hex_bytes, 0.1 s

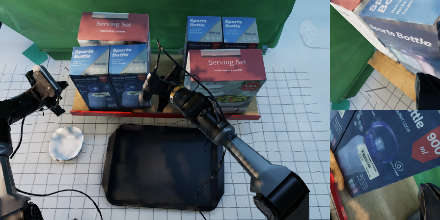R -26 675 431, -46 53 72, 39 -60 70, 0. L -307 675 412, 40 55 74, 59 47 -66, 0. Camera 964, 0 90 44, 100 0 0

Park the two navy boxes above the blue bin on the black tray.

7F3822848800800800FFF7F87D384D800800800FFF
